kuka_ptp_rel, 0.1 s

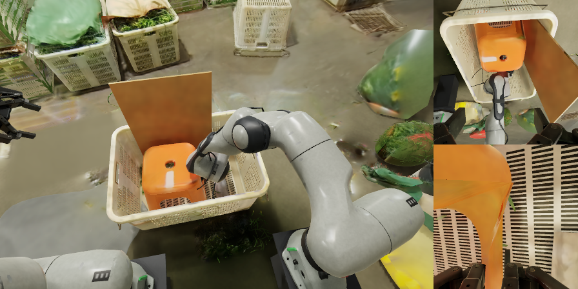R joints 16 81 18 -94 44 180 -25, 458 12 56, 0 32 -95, -2 -95 -32, 20. L joints -1 -8 39 -120 -31 92 -45, 423 453 716, 11 -65 -75, 99 2 13, 87. Camera -48 19 1205, 54 -9 -84, -17 -99 0

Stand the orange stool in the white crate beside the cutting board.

R: PTP_REL {A1 -0.20, A2 0.00, A3 0.16, A4 -0.16, A5 -0.37, A6 0.21, A7 0.12}
R: GRIP(4.0)
L: GRIP(87.7)
